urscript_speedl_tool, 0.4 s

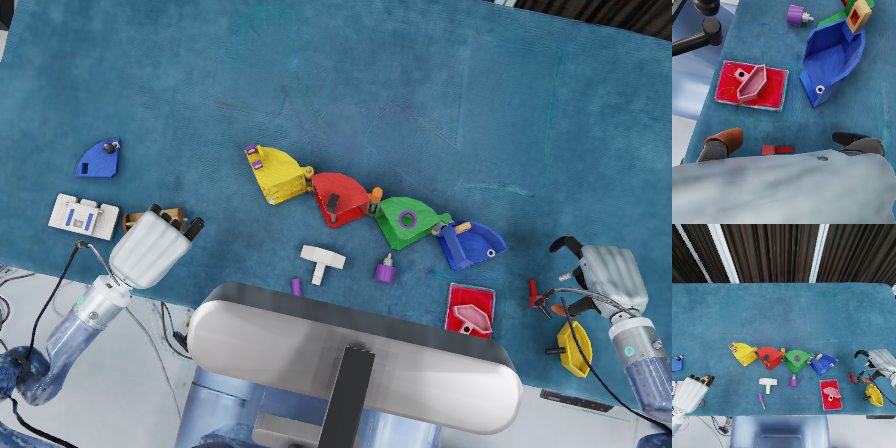R 347 951 89, -50 87 0, 0 0 100, 82, tips 0 84 130, -8 154 136, -13 79 74, -29 85 66, -47 88 59. L -240 956 168, 30 87 39, 70 -47 53, 27, tips -2 101 113, 15 128 134, 23 76 92, 36 81 76, 55 87 71. Camera 1103, 0 98 18, 100 0 0

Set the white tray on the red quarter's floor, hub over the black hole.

speedl(in_tool([-0.079, -0.131, -0.148, -0.85, -0.47, 0.01]), a=5) # right
rq_move(32) # right
set_thumb([0.000, 0.000, 0.000]) # right
set_index([0.000, 0.000, 0.000]) # right
set_middle([0.000, 0.000, 0.000]) # right
set_ring([0.000, 0.000, 0.000]) # right
set_little([0.000, 0.000, 0.000]) # right
speedl(in_tool([-0.180, 0.074, 0.116, 0.09, 0.21, 1.09]), a=5) # left
rq_move(172) # left
set_thumb([0.000, 0.000, 0.000]) # left
set_index([0.000, 0.000, 0.000]) # left
set_middle([0.000, 0.000, 0.000]) # left
set_ring([0.000, 0.000, 0.000]) # left
set_little([0.000, 0.000, 0.000]) # left
